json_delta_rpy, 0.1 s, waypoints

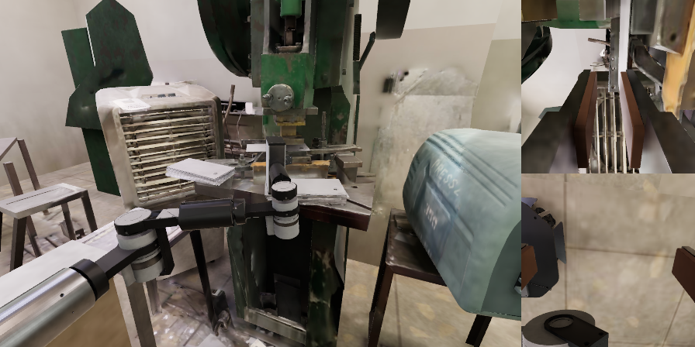R 296 -498 155, -1 -1 -100, 1 -100 1, 74. L 854 241 141, 92 39 0, 0 0 -100, 12. Base. Head 19 20. Camera 116 14 358, 88 31 -35, 33 -94 0

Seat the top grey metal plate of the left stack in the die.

{"done": true}
